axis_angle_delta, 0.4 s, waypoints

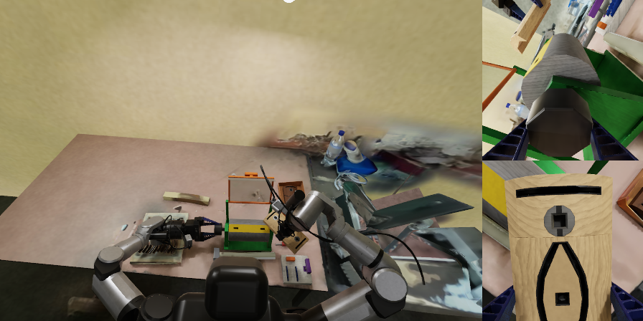R 360 -226 207, 29 13 -95, 65 -75 10, 84. L 405 72 105, 0 -100 1, -45 -1 -89, 54. Camera -91 -22 1077, 70 -1 -71, 2 -100 3

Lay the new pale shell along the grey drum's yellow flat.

right position: -0.5 4.6 0.7; rotation: -0.15 -0.17 0.97 11.2; gripper: 6.8
left position: 0.0 0.0 0.0; rotation: 0.55 -0.56 -0.62 0.1; gripper: 3.0
